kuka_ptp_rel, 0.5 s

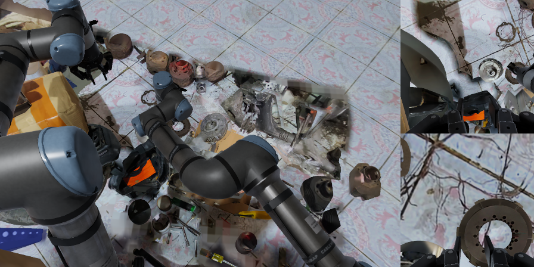R joints -50 -176 -28 -67 90 49, 766 159 35, 0 -1 -100, -17 -99 1, 34. L joints -74 -119 -76 -76 90 -13, 692 358 427, -1 -1 -100, 48 -88 0, 38. Camera 74 -32 1254, 46 3 -89, 7 -100 0

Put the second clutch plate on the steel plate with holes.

R: PTP_REL {A1 1.98, A2 11.20, A3 -13.42, A4 2.22, A5 -0.03, A6 -1.76}
R: GRIP(34.9)
L: GRIP(37.8)
